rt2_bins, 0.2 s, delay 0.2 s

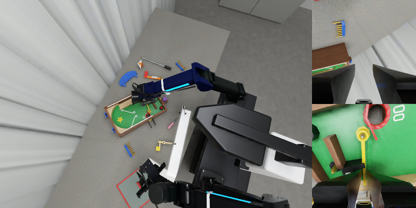R 467 -44 53, 18 -9 -98, 74 66 8, 10. L 325 313 216, 77 1 -64, 36 82 44, 29. Camera 303 190 962, 11 -26 -96, -92 -39 0

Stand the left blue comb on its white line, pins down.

0 127 128 132 128 128 128 226 133 127 123 125 133 126 166
